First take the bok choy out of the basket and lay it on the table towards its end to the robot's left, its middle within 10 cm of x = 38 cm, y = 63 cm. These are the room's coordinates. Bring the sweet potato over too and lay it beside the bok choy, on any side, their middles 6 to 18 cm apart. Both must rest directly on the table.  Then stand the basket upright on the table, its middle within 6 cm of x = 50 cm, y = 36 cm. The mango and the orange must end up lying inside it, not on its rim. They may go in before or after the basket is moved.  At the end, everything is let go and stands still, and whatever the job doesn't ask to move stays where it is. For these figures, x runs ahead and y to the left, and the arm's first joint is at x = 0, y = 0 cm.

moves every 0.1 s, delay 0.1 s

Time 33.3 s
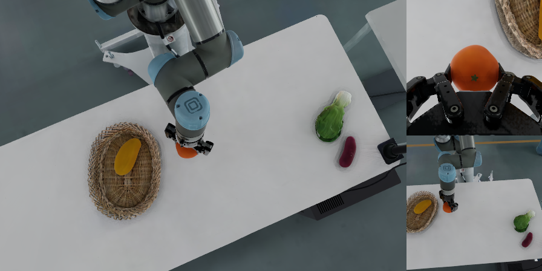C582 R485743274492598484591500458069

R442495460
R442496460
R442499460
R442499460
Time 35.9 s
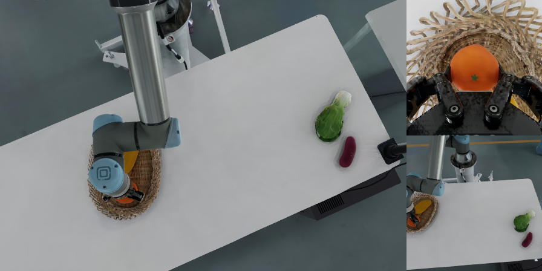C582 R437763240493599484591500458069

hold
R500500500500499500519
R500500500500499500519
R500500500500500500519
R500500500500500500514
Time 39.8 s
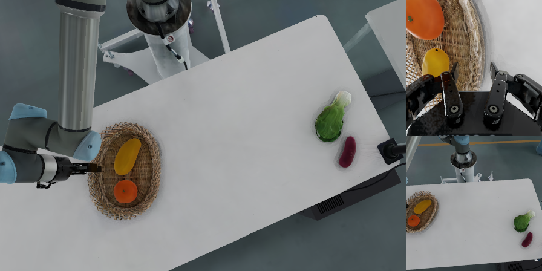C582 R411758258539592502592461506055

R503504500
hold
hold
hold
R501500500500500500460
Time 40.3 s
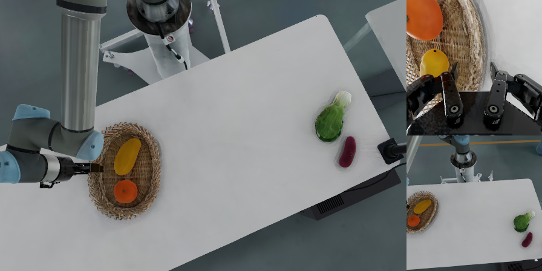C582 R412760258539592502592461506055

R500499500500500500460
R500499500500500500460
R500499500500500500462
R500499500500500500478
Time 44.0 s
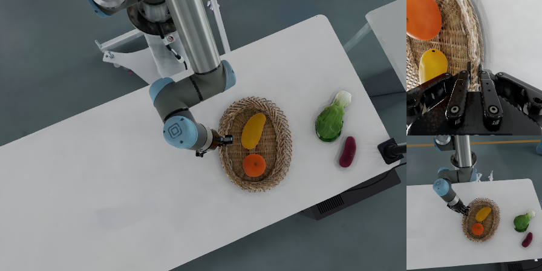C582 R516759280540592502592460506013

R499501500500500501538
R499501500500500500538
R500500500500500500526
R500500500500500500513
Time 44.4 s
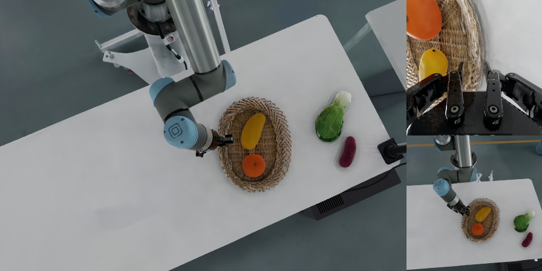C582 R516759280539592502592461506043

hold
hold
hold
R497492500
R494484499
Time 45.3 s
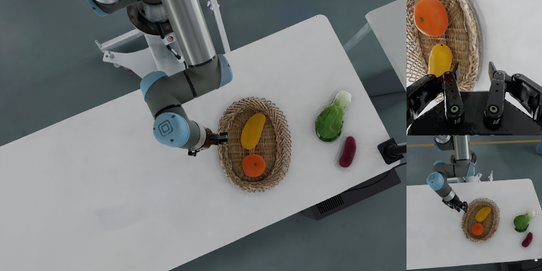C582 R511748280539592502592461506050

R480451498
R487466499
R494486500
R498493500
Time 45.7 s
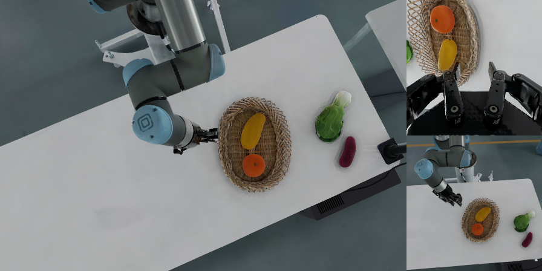C582 R503729280539592502592461506050

hold
hold
hold
hold
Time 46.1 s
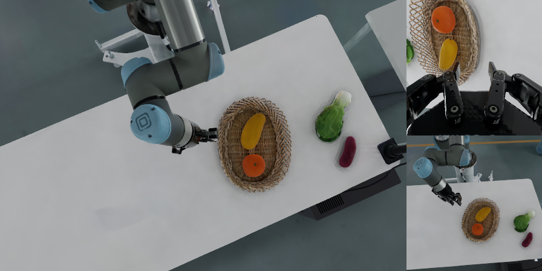C582 R502728280539592502592461506050

hold
hold
hold
hold
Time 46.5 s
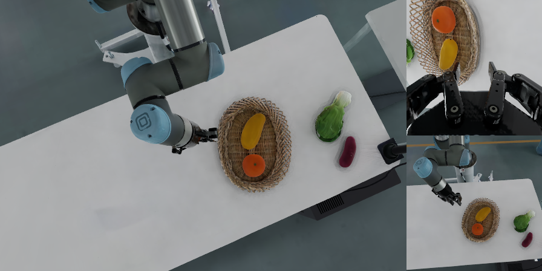C582 R503728280539592502592461506050

hold
hold
hold
hold
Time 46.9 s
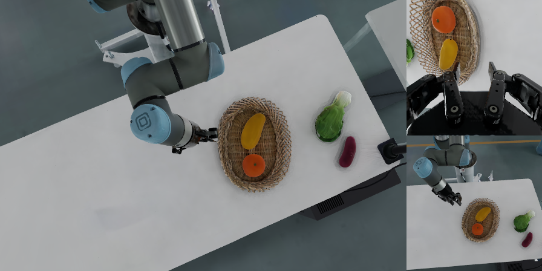C582 R503728280539592502592461506050

done
